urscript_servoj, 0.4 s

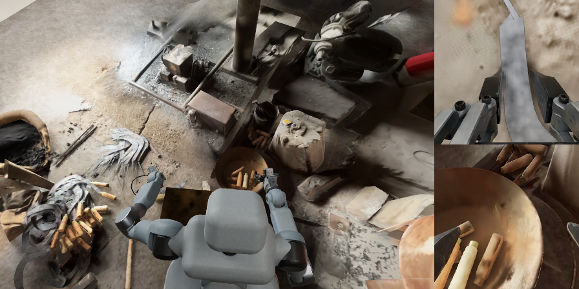R joints -70 70 19 100 20 -33 6, 534 -218 218, 80 10 -60, 14 -99 2, 101. L joints 45 -48 9 -56 -87 29 -33, 471 497 20, 28 22 -93, 51 -86 -5, 29. Camera -121 39 1639, 50 3 -87, 8 -100 1
servoj([-1.2207, 1.2149, 0.3260, 1.7434, 0.3550, -0.5819, 0.1076]) # right
rq_move(0) # right
servoj([0.7811, -0.8343, 0.1516, -0.9803, -1.5166, 0.5069, -0.5677]) # left
rq_move(183) # left

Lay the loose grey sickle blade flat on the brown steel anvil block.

servoj([0.6639, -0.9113, 0.2010, -0.8574, -1.5849, 0.4914, -0.5949]) # left
rq_move(255) # left
